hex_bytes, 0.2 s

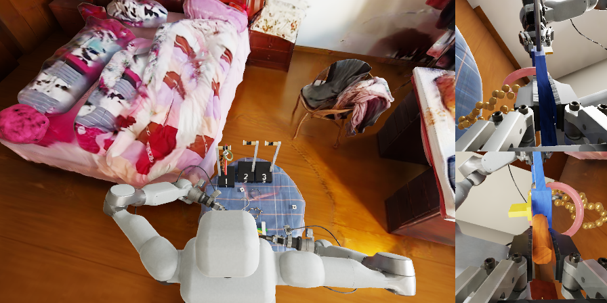R 144 1206 270, -98 4 19, 9 95 29, 17. L 8 1189 366, 86 10 -50, -11 -93 -36, 10. Camera 1442, -1 84 54, 100 1 0

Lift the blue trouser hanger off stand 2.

7F683180682E8187F9FFF800800800800800800FFF
